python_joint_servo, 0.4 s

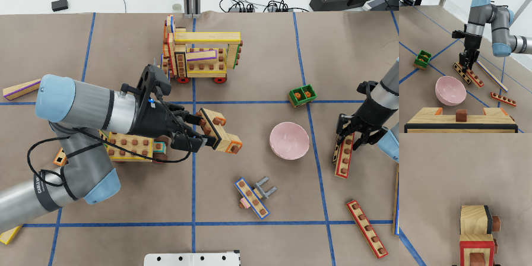R joints 55 -81 89 -85 146 54, 427 -486 43, -39 15 -91, -36 -93 0, 46. L joints -33 -126 -93 -158 -121 -43, 391 -42 265, 0 -85 -53, -81 -30 49, 78. Camera 186 -21 805, 35 -1 -94, -2 -100 0
right.servo_j([0.967, -1.406, 1.549, -1.491, 2.554, 0.935])
right.gripper.move(0.046)
left.servo_j([-0.580, -2.194, -1.615, -2.759, -2.117, -0.756])
left.gripper.move(0.078)

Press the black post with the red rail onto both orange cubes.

right.servo_j([0.965, -1.404, 1.546, -1.490, 2.553, 0.937])
right.gripper.move(0.045)
left.servo_j([-0.584, -2.190, -1.699, -2.465, -2.152, 0.200])
left.gripper.move(0.038)
